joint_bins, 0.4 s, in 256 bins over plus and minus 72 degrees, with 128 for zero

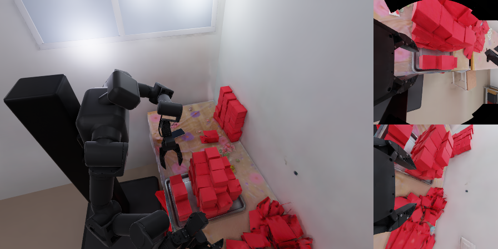R joints 13 -12 -45 -132 18 51 80, 378 -440 204, 75 31 -58, 39 -92 1, 108. L joints -52 32 -67 -133 78 79 19, 243 -72 137, 4 -54 -84, -99 -10 1, 78. Camera 213 -674 1056, 13 70 -70, 98 -18 0

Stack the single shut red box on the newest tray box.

128 128 128 128 128 128 128 255 119 134 122 126 136 120 130 186
